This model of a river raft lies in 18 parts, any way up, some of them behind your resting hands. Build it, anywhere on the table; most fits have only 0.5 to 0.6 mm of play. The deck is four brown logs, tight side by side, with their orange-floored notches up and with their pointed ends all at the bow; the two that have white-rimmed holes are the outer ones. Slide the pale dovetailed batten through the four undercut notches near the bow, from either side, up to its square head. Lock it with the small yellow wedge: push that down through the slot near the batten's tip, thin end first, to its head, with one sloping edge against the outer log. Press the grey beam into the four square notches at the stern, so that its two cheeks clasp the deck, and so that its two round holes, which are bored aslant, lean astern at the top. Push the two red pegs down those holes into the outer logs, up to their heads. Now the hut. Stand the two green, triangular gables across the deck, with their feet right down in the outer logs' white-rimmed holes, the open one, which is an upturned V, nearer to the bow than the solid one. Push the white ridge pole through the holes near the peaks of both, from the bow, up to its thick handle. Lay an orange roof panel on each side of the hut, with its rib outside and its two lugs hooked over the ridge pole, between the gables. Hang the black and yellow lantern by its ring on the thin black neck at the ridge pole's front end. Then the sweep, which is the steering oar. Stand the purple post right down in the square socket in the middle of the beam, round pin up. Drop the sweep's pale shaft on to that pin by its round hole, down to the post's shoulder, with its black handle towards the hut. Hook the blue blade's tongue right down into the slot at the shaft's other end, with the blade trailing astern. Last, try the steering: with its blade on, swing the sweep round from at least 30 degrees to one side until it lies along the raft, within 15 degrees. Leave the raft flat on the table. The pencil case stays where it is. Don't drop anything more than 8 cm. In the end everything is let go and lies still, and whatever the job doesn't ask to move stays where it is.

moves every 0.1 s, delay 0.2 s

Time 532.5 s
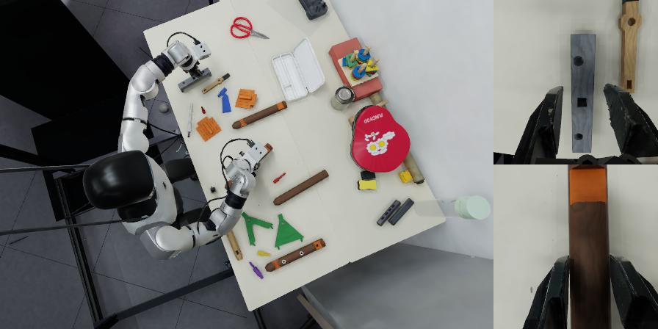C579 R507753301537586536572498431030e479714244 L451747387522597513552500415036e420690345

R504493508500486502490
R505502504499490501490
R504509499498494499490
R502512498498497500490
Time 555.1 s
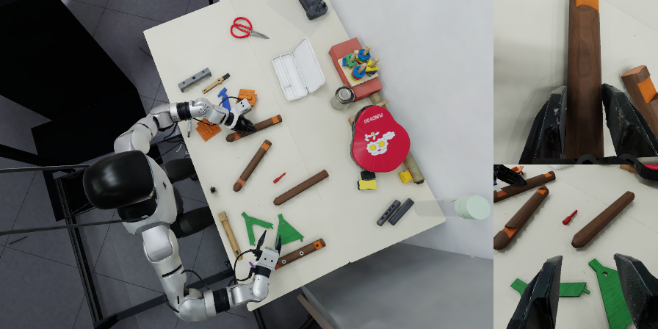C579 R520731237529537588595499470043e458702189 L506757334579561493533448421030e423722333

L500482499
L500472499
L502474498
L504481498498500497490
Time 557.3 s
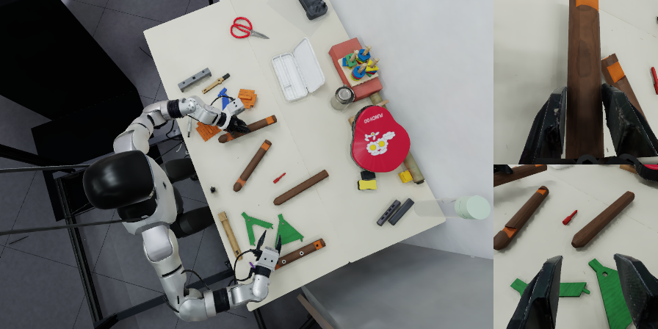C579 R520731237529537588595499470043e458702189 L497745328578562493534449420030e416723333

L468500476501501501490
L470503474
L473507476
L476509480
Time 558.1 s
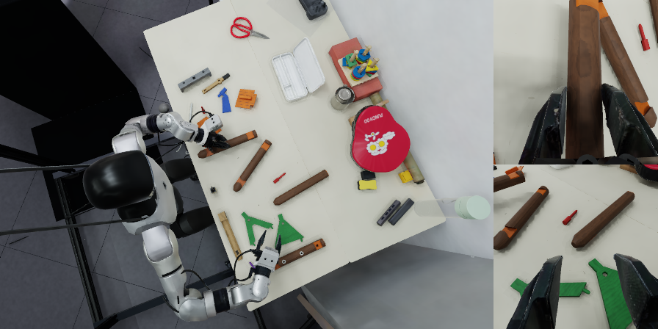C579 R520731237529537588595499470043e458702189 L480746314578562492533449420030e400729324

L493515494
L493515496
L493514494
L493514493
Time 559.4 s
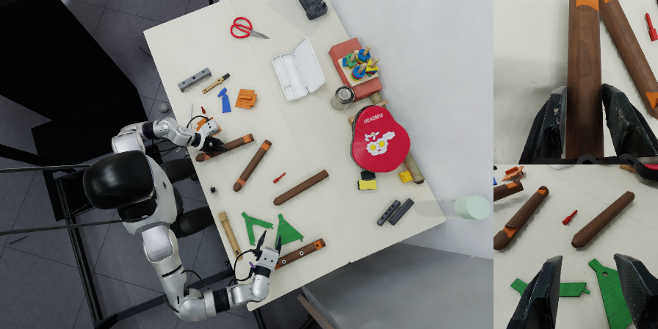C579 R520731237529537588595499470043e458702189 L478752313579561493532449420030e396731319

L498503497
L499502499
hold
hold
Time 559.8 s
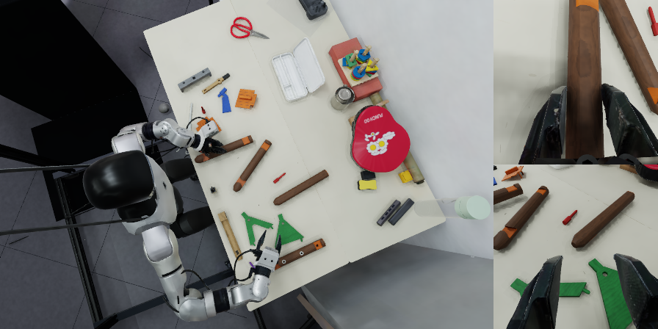C579 R520731237529537588595499470043e458702189 L477753312578562492533449420030e395731318

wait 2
L500505500
L500509500
L500511500
L500510501
L500506500500499499514
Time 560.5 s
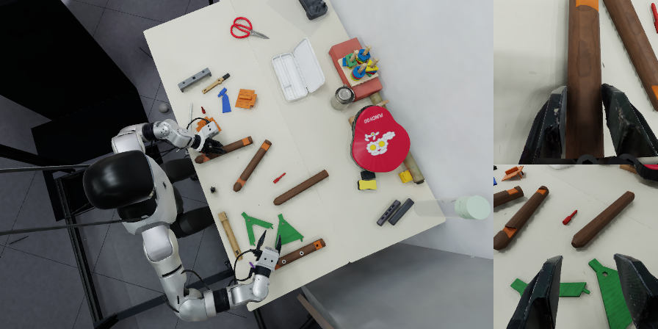C579 R520731237529537588595499470043e458702189 L477755312578562492533449420030e395731318

L500503501500499499514
L500501501500500500510
hold
hold
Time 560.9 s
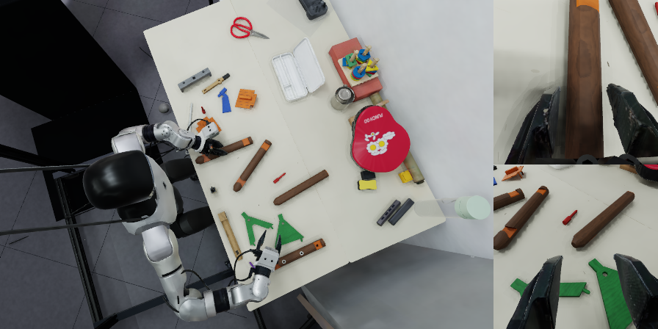C579 R520731237529537588595499470043e458702189 L477757312579561493533449421042e395731317

hold
hold
L497496500
L494492500
L490485500
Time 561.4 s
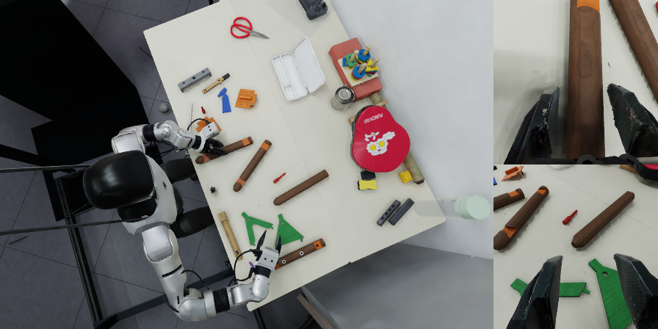C579 R520731237529537588595499470043e458702189 L477757312578562493533449420042e394731317

L489479500
L488476501
L488475501
L493483500
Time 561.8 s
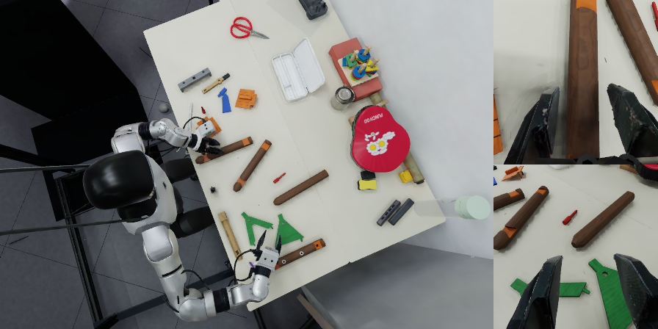C579 R520731237529537588595499470043e458702189 L473751312578563493533450420042e392729318

L497491499
L500497500
hold
hold
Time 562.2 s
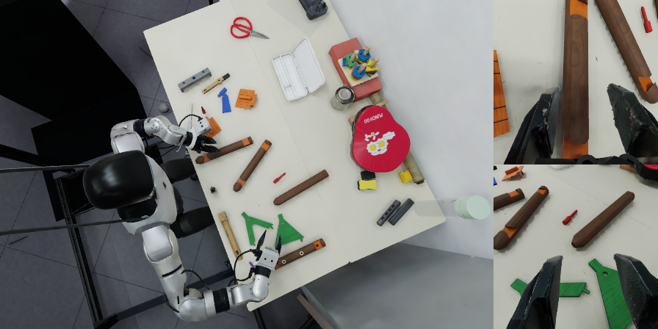C579 R520731237529537588595499470043e458702189 L471748312578562492533449420042e390727320

hold
R497499504496494495511 L501496506504505496500
R495497508492488491511 L501493512509512492500
R491497513489484488507 L501491523513516490500
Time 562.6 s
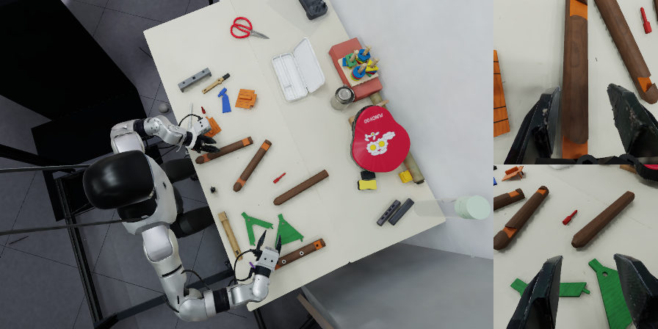C579 R520731237528537588596497471047e459702189 L471747312579561491530448420042e389726321

R489499515489483489500 L501490531514516490500
R487500518489483489500 L502487536514515490500
R487499519489483488500 L502485540514515490500
R485500521488483488500 L502483543514515490500
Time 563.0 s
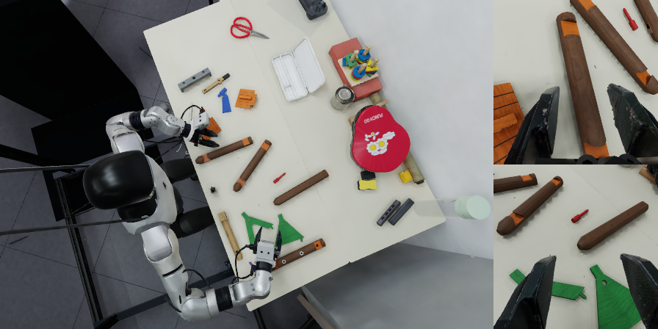C579 R517729243517545588598481491053e461701189 L471743319583552482506458409042e388721325

R484500523488483488500 L502482546514515489500
R483500525488483488500 L502482545514515489500
R483501526488483489500 L502482545515515489500
R482502526488484489500 L502483542515515489500
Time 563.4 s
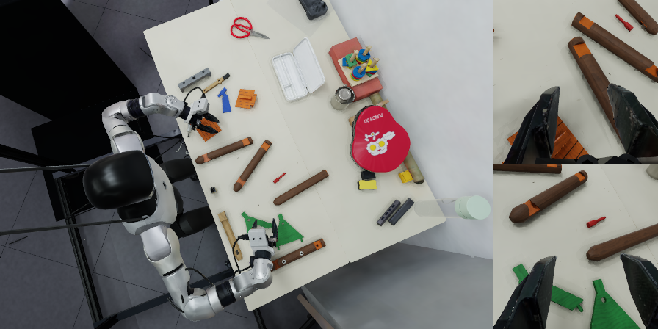C579 R512728251507555583593467515053e464698190 L472738331584545471483471406042e388715331

R481504526488484489500 L501485539515515489500
R480505527488484489500 L500489532515516490500
R481505529488484489500 L498492527515516490500
R480506530488484490500 L497497518511510494500
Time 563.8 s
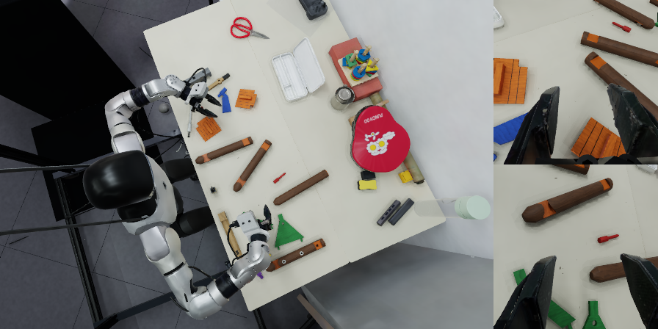C579 R505728260500565576582457538053e468697193 L473732343584538461462490408042e392712335

R479508529488484490500 L497500511506504498500
R479509528488485490500 L498500505
R480510528487485489500 L500498504
R480510529487485489500 L500497505
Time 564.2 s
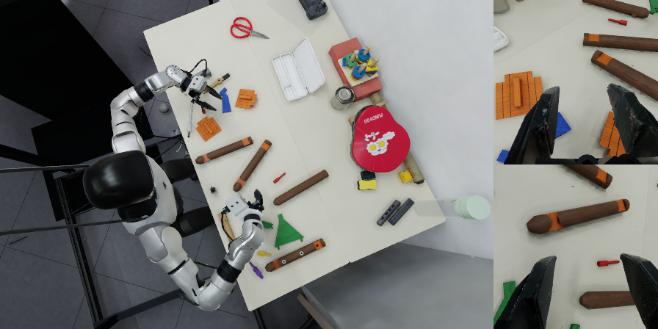C579 R498728271495574567566452558053e474698199 L472732346582537456453498412042e396712337

R481511529487485489500 L500497505
R481512527487485489500 L500498504
R482512527487485488500 L501498503
R483512527487485488500 L501498502
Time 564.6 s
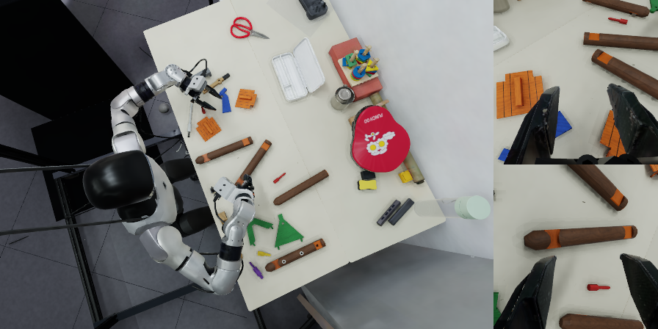C579 R491730283495583555546453575053e482698210 L472732347582538456453499412042e396712337

R484512527487485488500
R486513526487485488500
R487513525487485488500
R488514524488485487500
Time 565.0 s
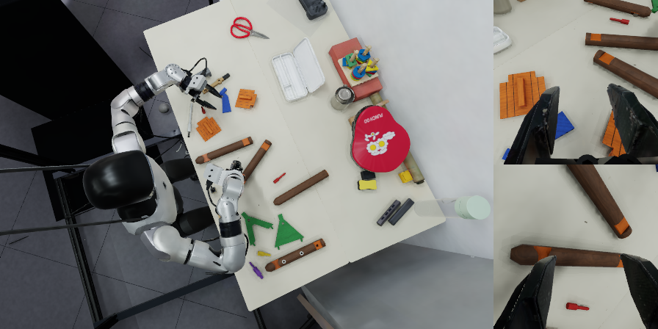C579 R484733293497590543523459588053e487697224 L472731347582537457454500411042e396712337

R489514524488485487500
R490515523488485487500
R492514522488485487500
R493515520489484487500
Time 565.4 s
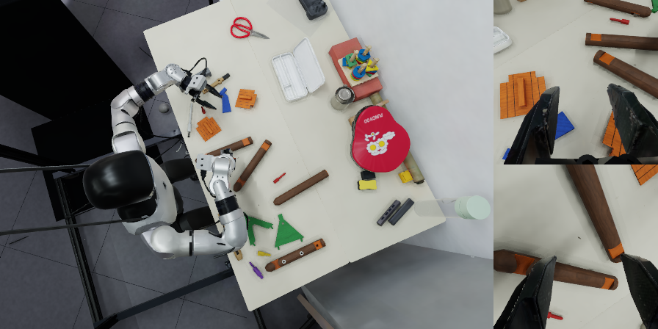C579 R478738302503595530500470595053e488695239 L472731347582538457454500411042e396712337

R494516518489484486500
R497511512492489490500
R499510510493491491500e491489522
R500509509494491491500e491488520
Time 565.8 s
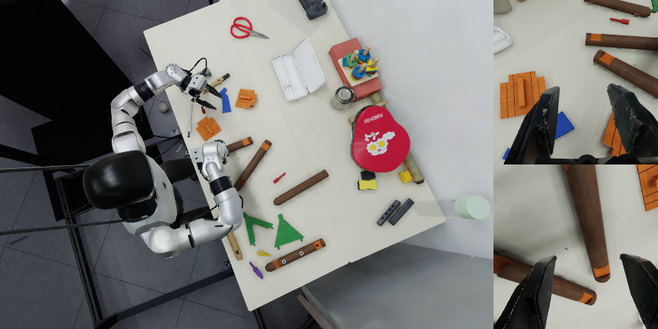C579 R474743308511598519479483596053e485692251 L472731347582538457454500411042e396712337

R496511509493490492500
R497509505495494496500
R500507504496496496500
R501506504497496496500
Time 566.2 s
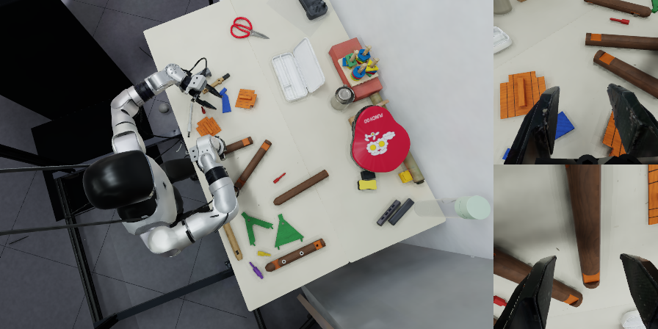C579 R474746310517597514468492595053e482690257 L472731347582538457454500411042e396712337

R499507505497494496500
R500507505497495496500
R500507505497495495500
R501505505498495495500
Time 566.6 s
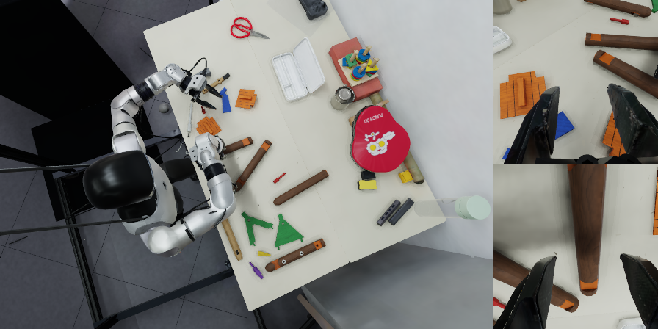C579 R473749311519598511464497593053e480690260 L472731347582538457454500411042e396712337

R503502504499497496500e495494506
R503500503500498497500e497493504
hold
hold
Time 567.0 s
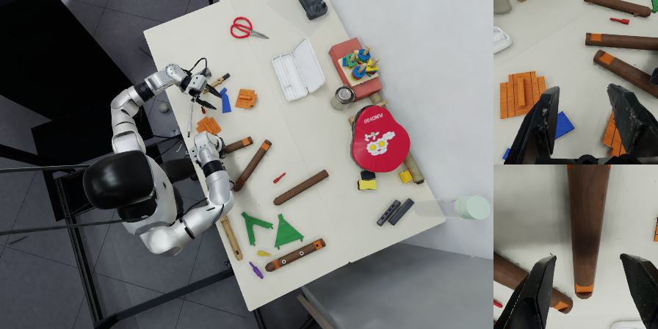C579 R474751312522597510460499592053e479690262 L472731347582538457454500411042e396712337

hold
hold
hold
hold
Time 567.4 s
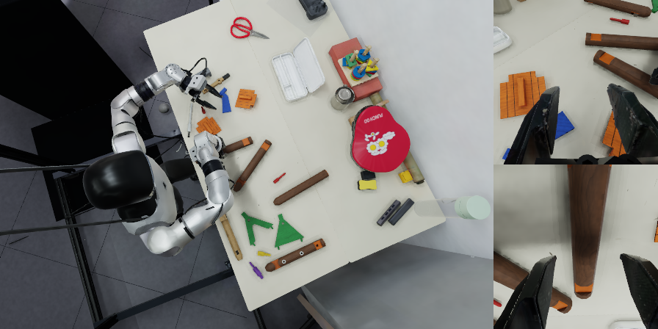C579 R474751312522597510460500592053e479689262 L472731347582538457454500411042e396712337

hold
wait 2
R501511501500500499495
R503522503500499499495
R504527503
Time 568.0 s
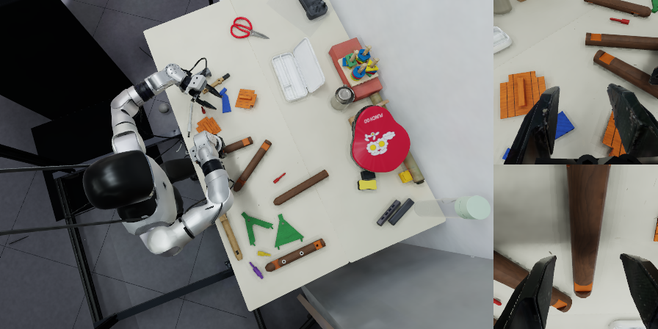C579 R474751312523597510460500592052e478690263 L472731347582538457454500411042e396712337

R507524502
R506518500
R505514500
R503508500500499499468
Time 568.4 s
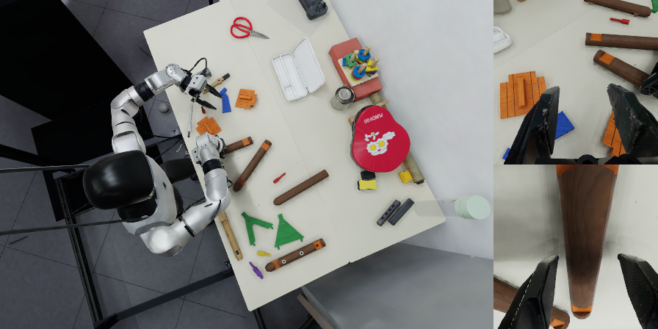C579 R474760313522597510460500592050e476694264 L472731347582538457454500411042e396712337

R502505500500499499468
R501502499500499499480
R501502499500499499488
R501502499500499499488
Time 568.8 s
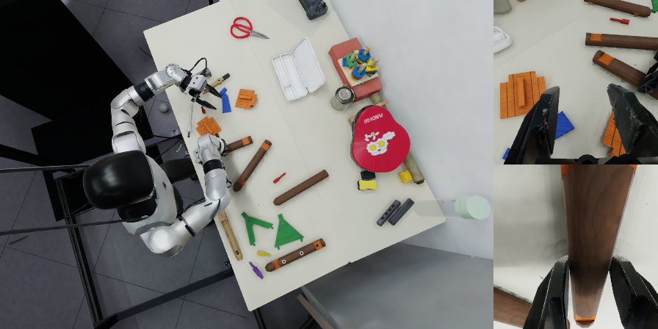C579 R475761313523597510460500592030e476695264 L472731347582538457454500411042e396712337

R501502499500500499488
R501498499
R501494499
R500483499
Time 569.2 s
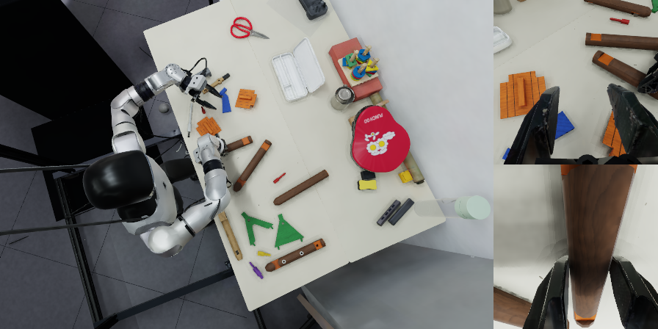C579 R475761313523597511460500591030e476695264 L472731347582538457454500411042e396712337

R500473500
R498478501
R496489500
R496497500
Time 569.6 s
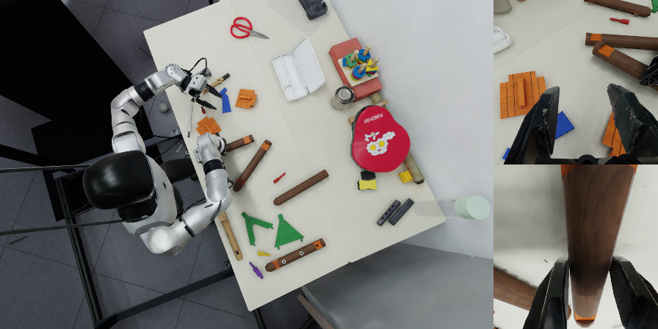C579 R476755313525596511460500591030e477692263 L472731347582538457454500411042e396712337

R498497501
R499497501
R499497501
R499498501
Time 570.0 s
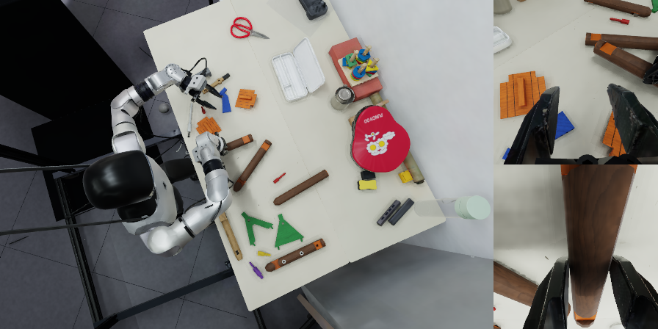C579 R475755313524596511459500591030e478692263 L472731347582538457454500411042e396712337

hold
hold
hold
R504492498500494500490
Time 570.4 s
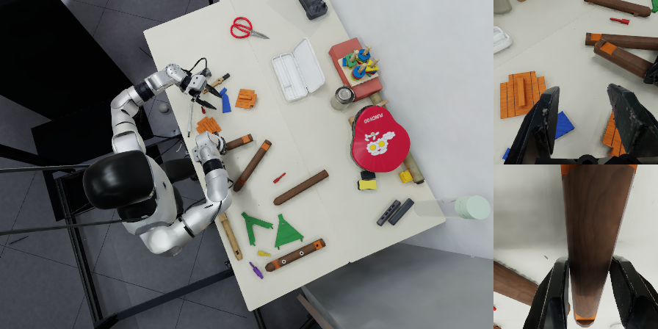C579 R475754313524597511460500592030e478690262 L472731347582538457454500411042e396712337

R508485496500488501490
R515483492500482501490
R517486489500478501490
R523490486500476501490
R525494486500476500490
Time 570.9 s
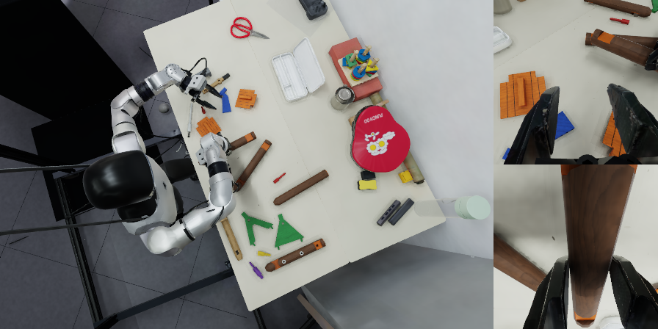C579 R480749310521597514446499584030e481686258 L472731347582538457454500411042e396712337

R519498489499483499490
R517502490499485499490
R515504492499485499490
R519504491499486499490
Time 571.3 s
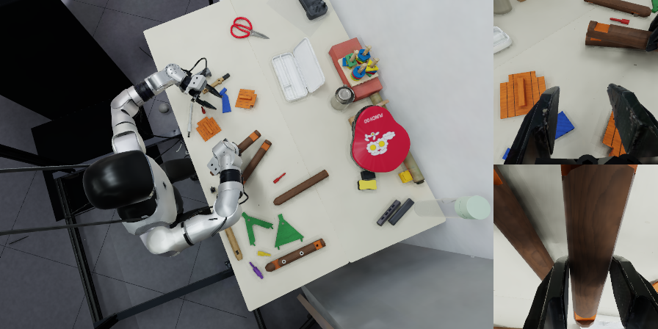C579 R486747306515597519428498569030e484683253 L472731347582538457454500411042e396712337

R514503493499490498490
R511505494500494498490
R507507497500496498490
R507509497500496499490
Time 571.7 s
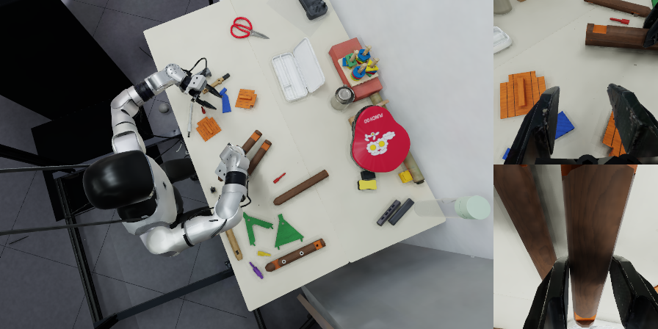C579 R490749304513597521420498559030e485683252 L472731347582538457454500411042e396712337

R506510497499496499490
R506510496499496499490
R505510496499496499490
R505508496
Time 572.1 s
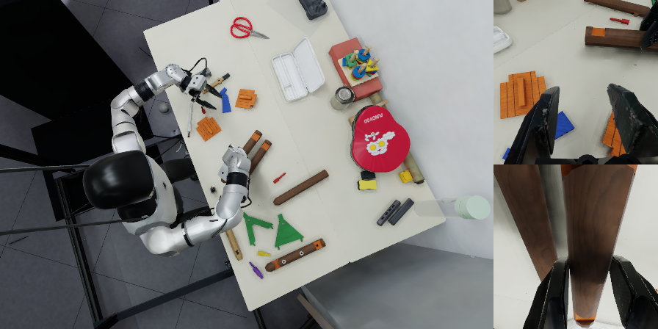C579 R491751304512597522417498555030e485684252 L472731347582538457454500411042e396712337

R504505497
R503503498
R502502498
R503502498
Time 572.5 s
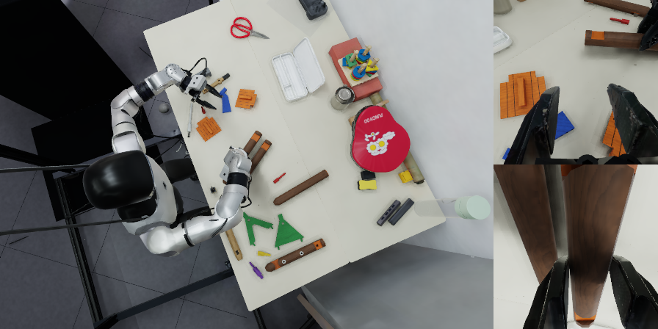C579 R492752304512597523415498553030e485684252 L472731347582538457454500411042e396712337

R503502498
R502502498
R501501499
hold
hold
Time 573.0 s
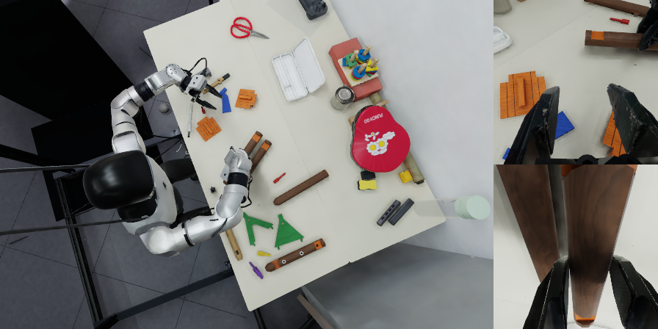C579 R492753303512597522416499554030e485685252 L472731347582538457454500411042e396712337

hold
R500506500
R500512500
R500511500
R501509500500501500490
R501508500
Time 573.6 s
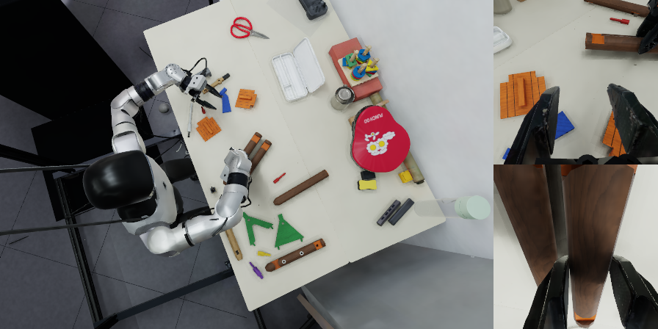C579 R492756303512597521415499553030e485686253 L472731347582538457454500411042e396712337

R501509501
R501507501
R501506501
R501506500
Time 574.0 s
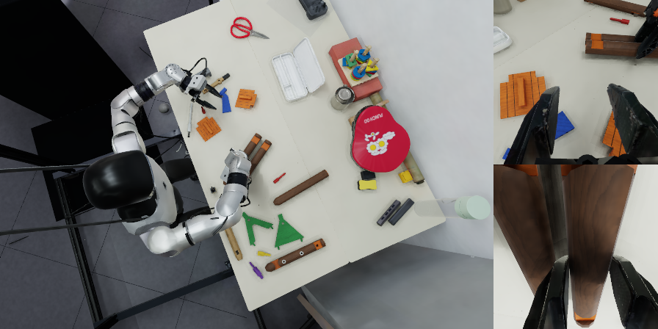C579 R492759303511597521416498554030e484688253 L472731347582538457454500411042e396712337

R501507500
R501507500
R501505501
R501502500
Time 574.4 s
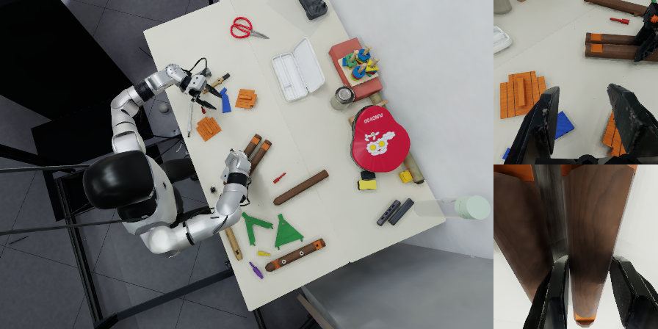C579 R492761303512597521416498554030e484689254 L472731347582538457454500411042e396712337

hold
hold
hold
hold
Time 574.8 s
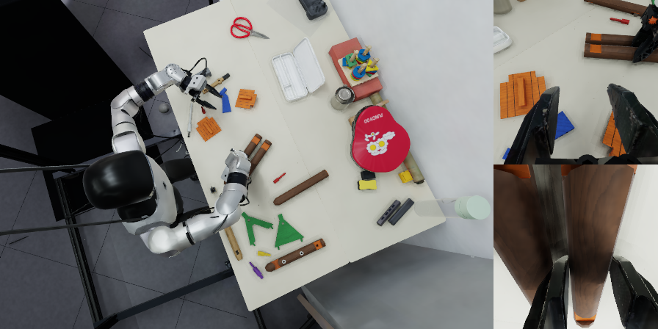C579 R492761303512597522416498554030e484690254 L472731347582538457454500411042e396712337

hold
hold
R500500500
hold
R500500500500500500514
R500500500500500500507
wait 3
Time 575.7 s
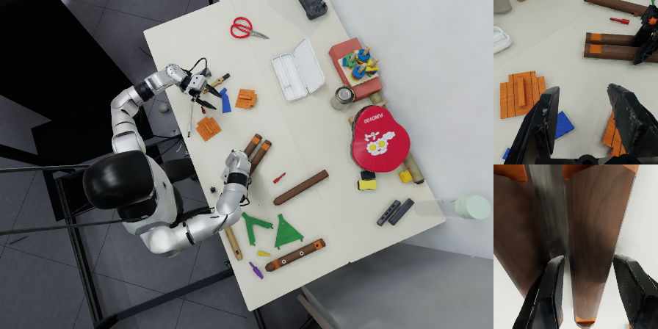C579 R492761303512597522416498554037e484690254 L472731347582538457454500411042e396712337

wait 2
R500494501
R500489501
R499481501
R498476502
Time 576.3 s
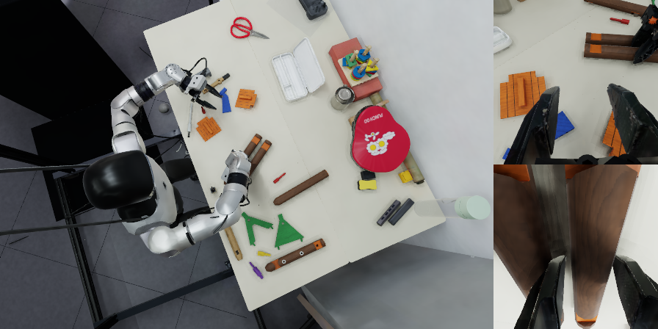C579 R493760303513597521416499554037e484689254 L472731347582538457454500411042e396712337

R497474501
R496474501
R496483501
R496492502
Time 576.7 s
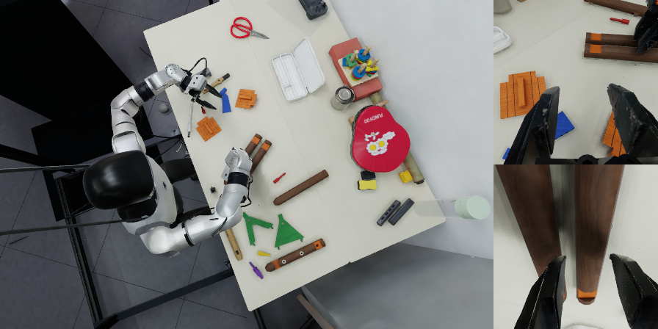C579 R493752303513597521416500554037e485685253 L472731347582538457454500411042e396712337

R497498501
R498498502
R498498502
R498498502
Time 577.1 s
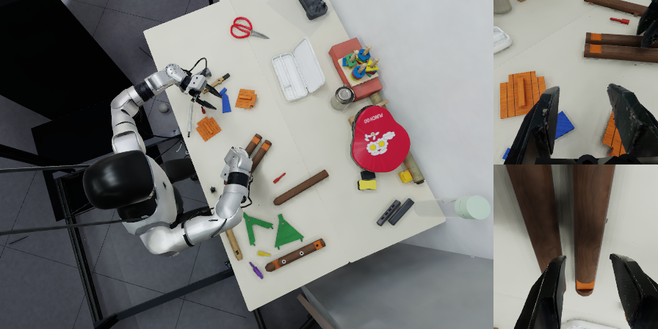C579 R493751303512597521416499554037e485683252 L472731347582538457454500411042e396712337

R499498501
hold
hold
hold
hold
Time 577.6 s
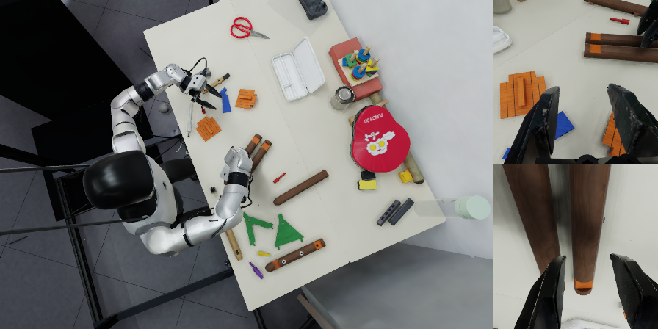C579 R492750303512597522416498554037e485683252 L472731347582538457454500411042e396712337

R505499491498503498511
R510498481495506496511
R515497471494509494513
R516498465493508494508
R515499468494507496505
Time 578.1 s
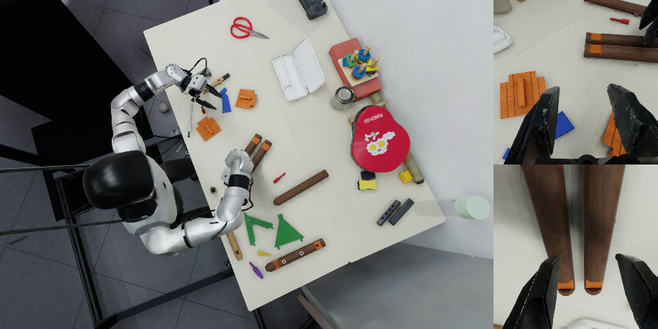C579 R496749298517597517419504559049e486682249 L472731347582538457454500411042e396712337

R514499468495505496500
R516499466495505496500
R517498464495505496500
R517499464495505496500
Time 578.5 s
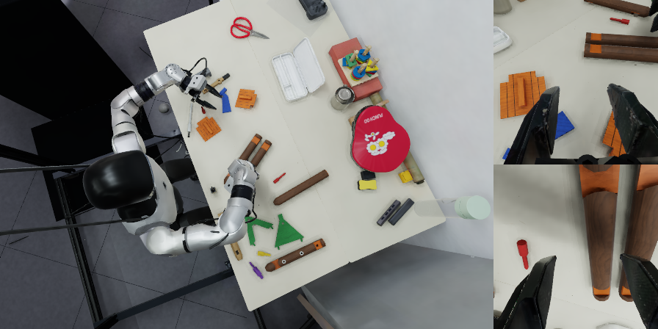C579 R502748286523597510425511565054e488679241 L472731347582538457454500411042e396712337

R519498462494505495500
R519498463494504495500
R518499463494503496500
R519499462495503496500
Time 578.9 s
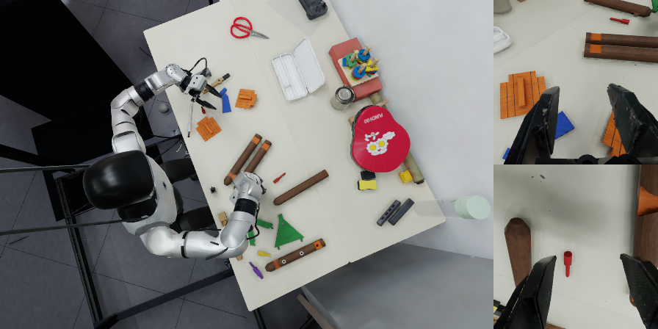C579 R508747274527596503431517570054e489677233 L472731347582538457454500411042e396712337

R519499463495504496500e498502478
R519499463494504496500e498503480
R519499463494503496500
R520498463495504495500
